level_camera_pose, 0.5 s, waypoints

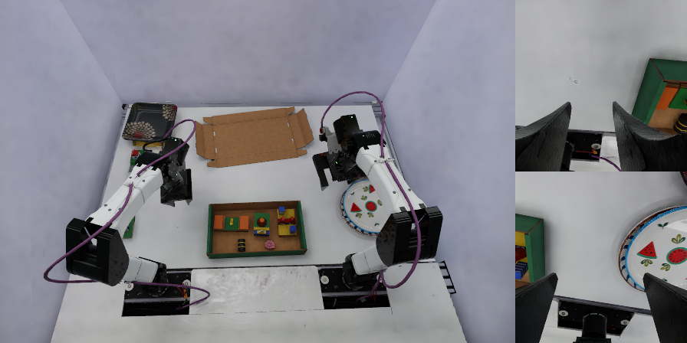R 254 800 438, -7 97 24, 97 1 25, 88. L -247 843 391, -5 97 22, 99 2 13, 43. Camera 953, 0 86 51, 100 -1 0
R564700360493597524597501525088 L438711348495597522599502513043

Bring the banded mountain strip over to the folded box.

L389712367497594533600500509043
